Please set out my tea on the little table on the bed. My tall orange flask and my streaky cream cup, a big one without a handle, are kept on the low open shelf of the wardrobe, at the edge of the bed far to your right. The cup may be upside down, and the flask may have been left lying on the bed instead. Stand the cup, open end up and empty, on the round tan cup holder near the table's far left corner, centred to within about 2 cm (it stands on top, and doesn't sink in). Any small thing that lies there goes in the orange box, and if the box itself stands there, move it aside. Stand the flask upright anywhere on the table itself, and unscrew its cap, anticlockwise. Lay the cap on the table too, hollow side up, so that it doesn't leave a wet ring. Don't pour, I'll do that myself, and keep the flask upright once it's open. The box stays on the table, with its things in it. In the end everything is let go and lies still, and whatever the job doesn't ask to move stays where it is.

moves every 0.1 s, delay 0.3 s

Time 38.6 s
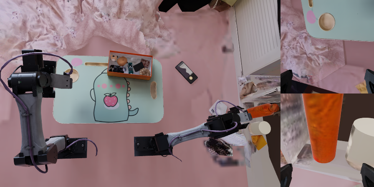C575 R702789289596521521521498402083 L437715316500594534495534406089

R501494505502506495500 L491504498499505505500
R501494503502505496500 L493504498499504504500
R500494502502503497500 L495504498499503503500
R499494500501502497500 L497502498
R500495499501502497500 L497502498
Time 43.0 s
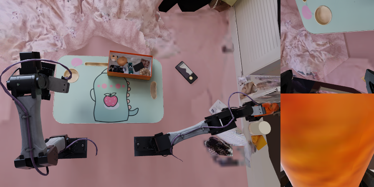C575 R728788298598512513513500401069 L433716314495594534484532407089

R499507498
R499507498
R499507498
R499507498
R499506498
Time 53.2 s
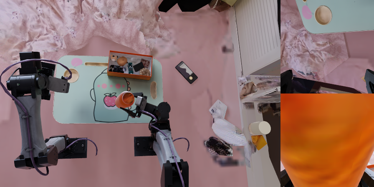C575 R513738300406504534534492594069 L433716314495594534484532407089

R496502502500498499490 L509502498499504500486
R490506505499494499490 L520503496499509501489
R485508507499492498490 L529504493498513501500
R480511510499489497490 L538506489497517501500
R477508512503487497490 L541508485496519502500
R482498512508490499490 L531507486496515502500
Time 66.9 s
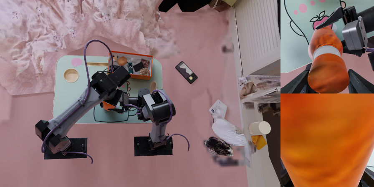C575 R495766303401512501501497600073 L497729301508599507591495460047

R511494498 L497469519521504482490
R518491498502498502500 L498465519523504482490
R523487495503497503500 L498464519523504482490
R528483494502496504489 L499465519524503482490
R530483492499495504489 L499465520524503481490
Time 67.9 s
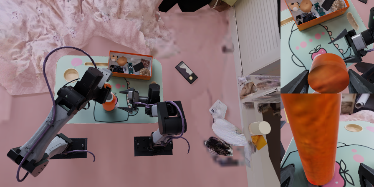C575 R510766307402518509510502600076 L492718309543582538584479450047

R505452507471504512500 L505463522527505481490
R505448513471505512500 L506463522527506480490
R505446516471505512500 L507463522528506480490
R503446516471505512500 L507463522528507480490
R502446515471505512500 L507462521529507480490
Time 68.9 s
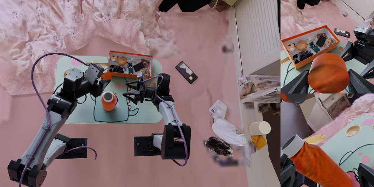C575 R514742316402514516521562576076 L493720321569549554571472435047

R492446517476508508500 L505454515531509482490
R491445518477509509500 L505455514530509483490
R490445518478510509500 L504455512530509483490
R493456512486508508500 L502455506526506487490
R494457511488508508500 L500456504525506488490
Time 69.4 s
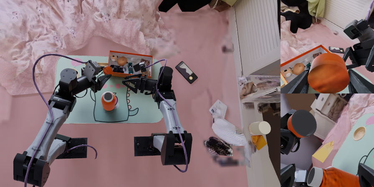C575 R513728323403515521524585547076 L494718328580525554560476423047

R495457510490507508500 L499457502524506488490
R494454511492506508500 L498463504522505489490
R495458507498504507500 L497469501518503491490
R496462505499504507500 L497467498518503492490
R496465503499503506500 L496466497517502493490
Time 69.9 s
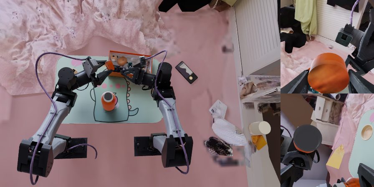C575 R510720328405516528522596519076 L496714333587506550550484415047

R495463503501503506500 L496470499516502494490
R495461503502502506500 L495474499514501494490
R496463502503502506500 L495475499514501494490
R496462502504501506500 L495475499513501494490
R496462501504501506500 L495475498513501495490
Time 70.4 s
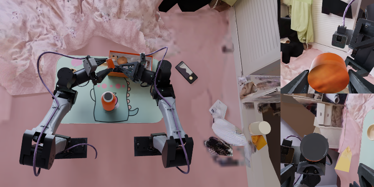C575 R509716331407516532519598506076 L497712334589497545545489411047

R496463500505501505500 L495476498512500495490
R497466499507500504500 L495475497511499496490
R497469498508499503500 L495476497510498496490
R498470497509499503500 L494477497509498497490
R498470497509499503500 L494478498508498497490
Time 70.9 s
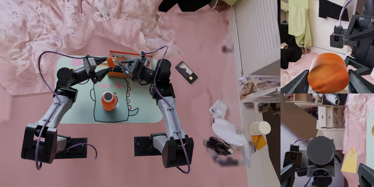C575 R508713333408515535515599498076 L497712334591492542541493409047

R497471496509498503500 L495481498507498497490
R498473497509498502500 L497483497506498498490
R498480497508498502500 L498486497505499498490
R499490497504499501500 L499491498503499499490
R499498497 L499497501
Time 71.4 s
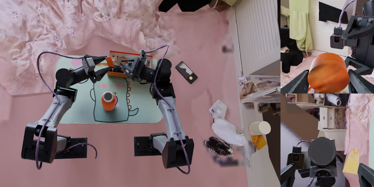C575 R508708333407512536514599501076 L496708334590488542542497409047

R499502498 L500501502
R499503499 L500501502
R500504499 L500501502
R500504499 L500501502
R500504500 L500502502
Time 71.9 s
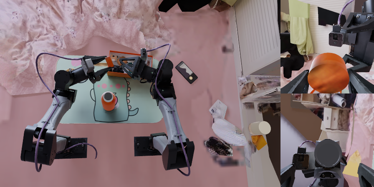C575 R507704332407509536512599506076 L496706333590486541542500409047

R500504500
R500504500
R500503500
R500503500
R498504501
R496504501
R491505503
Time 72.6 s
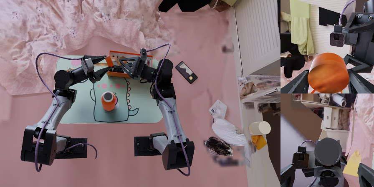C575 R507704332407509535512599506076 L495706334590486542543499409047

R488506506
R485507509
R485507513
R490507513500503500500
R493505514500504500500
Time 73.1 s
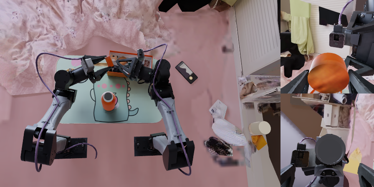C575 R504704331406509532512599506076 L495706334590486542543499409047

R494502513501504500500
R493501513501504500500
R495501512501503500500
R496500512501503500500
R495498512501503501500
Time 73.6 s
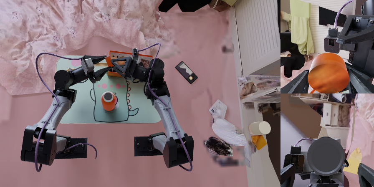C575 R499706332406510532513599505076 L495706334590486542543499409047

R494497511502503501500
R495496511502503501500
R497496512502503500500
R498496511502503500500
R499495511502503500500
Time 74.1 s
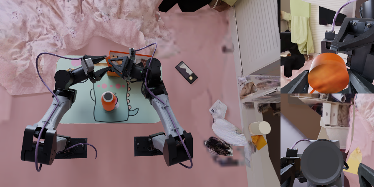C575 R496708333406510532513599504076 L495706334590487542543499410047

R500494509502503500500
R500494509502503501500
R500494509502503501460
R500494509502503501460
R500495508502502500460
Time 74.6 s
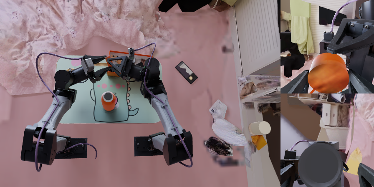C575 R495708333406511532513599504076 L495706334590487542543499410047

R501498506501502500460 L500498499
R502498506501502500460 L501498498
R502498505501503500460 L501498498
R502498505 L501498498
R502498504 L500498498
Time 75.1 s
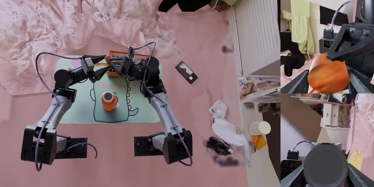C575 R495707334406510532512599505046 L495707334589487543543498410047

R502498504 L500498498
R502498504 L500498498
R502498504 L500498498
R502498504 L500498498
R502499504 L500498498
R502499503 L500499498
R501499502 L500499498
L501499498
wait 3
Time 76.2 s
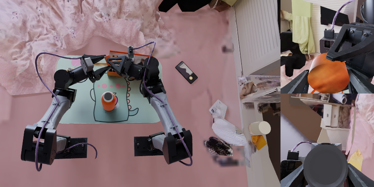C575 R494707334406510533512599506046 L495706335589487544544498410047

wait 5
L501500498500501500514
hold
hold
R499501495499496500490 L500502500500500500488
R499501495499496500490 L500502500500501500487
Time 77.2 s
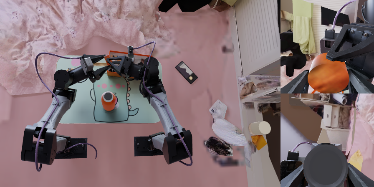C575 R494707335407510535512599506046 L495706335589486544544498410053

R499501495499496500490 L501502499500501501492
R499501496499497500490 L503503496500503501500
R499501496 L502503497500503501500
R499501497 L502503497
R498501497 L502502497499502501522
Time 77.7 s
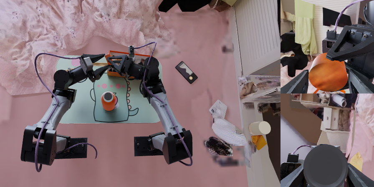C575 R495707336407509536512599506046 L494705335588486546546498411048

R498501498 L502502498499502501522
R498501498 L500502501499500500513
R497500496 L497501506499497499500
R497501496 L497501506499497499500
R497501497 L497501506499497499500
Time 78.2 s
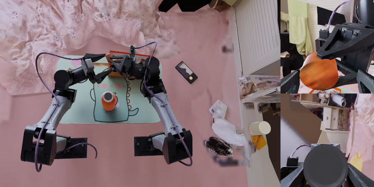C575 R495707336407510536512599505046 L495706333590487540541500409069

R498501497 L496501505499497499505
R499501497 L494501504499497499505
R504501496 L489503501499497500507
R507502494501499499490 L485504498
R512509491503498496490 L474502493498498500514
R516515489506498493490 L466496488498498500511
R516526486509497488490 L462490484499499499506
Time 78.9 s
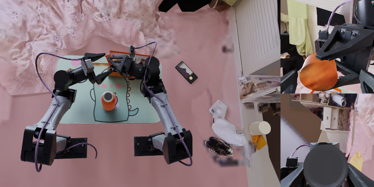C575 R496707336407510535512599505046 L495706333590486540541500409077

R514537483512496485490 L463487482
R512547483514495481490 L472491484497502500500
R512553483515495480490 L479494487496502500500
R512552484516494478490 L489498491496502500500
R512552485517494478490 L494501495496501499500
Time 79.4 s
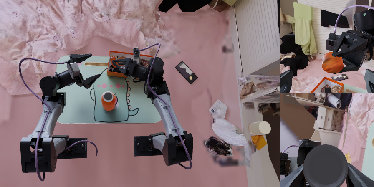C575 R501713334408516536523596516046 L481702328589485543544502410088

R513550486518494477490 L497503498496501499500
R515552487517494477490 L497504500496500499500
R516553488516494476490 L497504501496499499500
R516553488516494476490 L496504503496498499500
R515555488515493476490 L496504503496498499500
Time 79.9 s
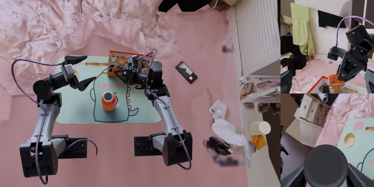C575 R505729331411531534543582538046 L478700325590486540541503409088

R516556488514493476490 L497503502497498499500
R517556489514492476490 L499502502
R518556488513492475490
R518555488513492475490
R518554488513491476490
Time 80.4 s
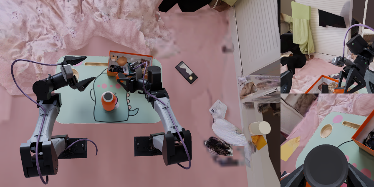C575 R510745328419546536558557559046 L478701325590487541542500409088

R518553488512491476490
R518551490513490476490
R517549491513490478490
R516546492511491480490
R512537492508493485490
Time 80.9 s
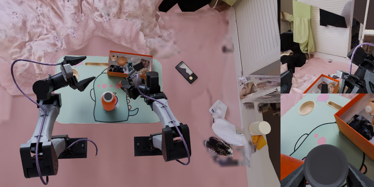C575 R516763325429561537562528573046 L477702325590487542543498410088

R510532494506495489490
R507527494505497492490
R506527493503498494490
R505524492501498495490
R504518493501499497490
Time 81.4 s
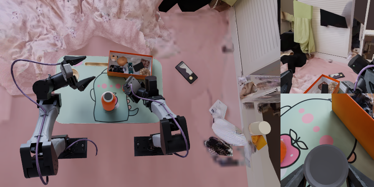C575 R520776324438569538558506582046 L477702326589487543543498410088

R502515493
R502516492
R502518491
R502518490497500499490
R502515490497500499490
